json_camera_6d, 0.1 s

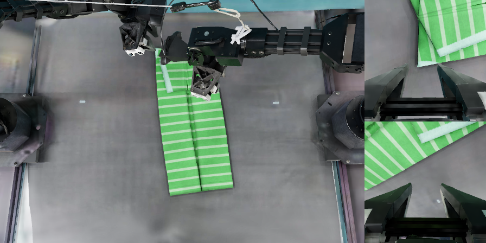R 96 -104 873, 30 29 91, 41 -90 15, 37. L -80 -226 942, 48 31 82, -12 95 -28, 38. Camera 902, 0 -28 -96
{"right": {"position": [0.096, -0.104, 0.873], "rotation": [-0.860, -0.327, 0.391, 0.412, -0.898, 0.154], "gripper": 0.037}, "left": {"position": [-0.080, -0.226, 0.942], "rotation": [0.869, -0.038, -0.493, -0.120, 0.951, -0.285], "gripper": 0.038}}

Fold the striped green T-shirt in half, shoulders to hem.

{"right": {"position": [0.111, -0.139, 0.892], "rotation": [-0.970, -0.167, 0.178, 0.230, -0.867, 0.442], "gripper": 0.038}, "left": {"position": [-0.078, -0.224, 0.945], "rotation": [0.870, -0.035, -0.492, -0.124, 0.950, -0.286], "gripper": 0.038}}
